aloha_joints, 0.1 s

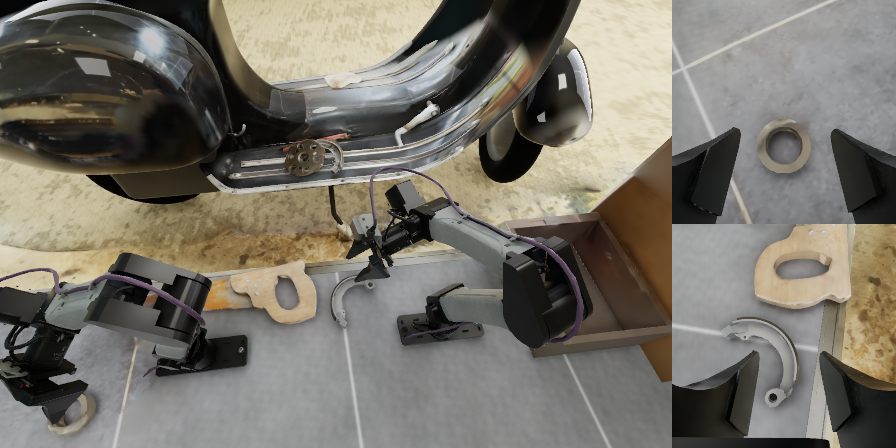R joints 20 65 33 -41 -63 -70, 135 -87 326, -17 89 -43, 98 18 -1, 58. L joints 76 66 32 -21 -63 -51, -79 539 335, -80 47 -38, 51 86 -1, 86. Camera -199 -3 1023, 55 -7 -83, -12 -99 0
[1.334, 1.157, 0.560, -0.364, -1.092, -0.890, 0.99, 0.344, 1.135, 0.584, -0.713, -1.104, -1.219, 0.67]

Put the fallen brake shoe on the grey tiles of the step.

[1.334, 1.157, 0.560, -0.364, -1.092, -0.890, 1.00, 0.343, 1.145, 0.601, -0.719, -1.088, -1.225, 0.68]
